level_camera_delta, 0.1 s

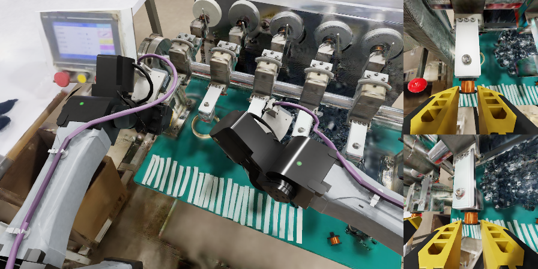R 45 526 309, -10 69 72, 81 47 -34, 25. L -145 528 394, 26 78 56, 92 -2 -40, 24. Camera 754, -7 85 53, 100 9 0

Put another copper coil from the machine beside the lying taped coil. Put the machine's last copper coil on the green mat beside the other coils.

R492501472502501501475 L489502467500498501476
